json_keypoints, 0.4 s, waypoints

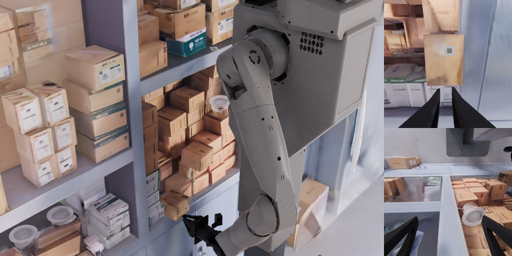R 238 -273 501, 0 4 -100, 3 100 4, 90. L 233 202 30, 99 -10 0, 0 1 -100, 17. Camera -806 1328 1284, 58 -65 -49, -75 -67 0
{"right": {"points": [238.2, -277.9, 621.3, 236.8, -327.5, 499.0, 240.0, -218.2, 503.7]}, "left": {"points": [113.4, 214.6, 30.0, 232.8, 202.6, 11.2, 232.9, 202.3, 47.9]}}

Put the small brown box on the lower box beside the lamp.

{"right": {"points": [238.2, -278.0, 621.3, 236.9, -327.5, 499.1, 240.0, -218.3, 503.7]}, "left": {"points": [153.7, 203.5, 34.0, 273.0, 192.4, -21.0, 273.4, 192.1, 87.8]}}
